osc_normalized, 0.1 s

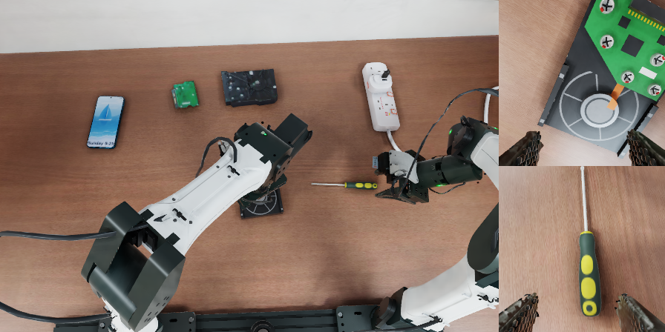R 294 -281 63, 10 61 -79, 99 -17 -1, 50. L 284 16 92, 9 9 -99, 50 -86 -3, 59. Camera 69 25 788, 36 0 -93, -4 -100 -1

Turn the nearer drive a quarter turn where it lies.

[0.001, 0.001, -0.004, -0.006, 0.011, 0.020, -0.09, 0.006, -0.018, -0.006, -0.014, 0.012, 0.008, -0.27]
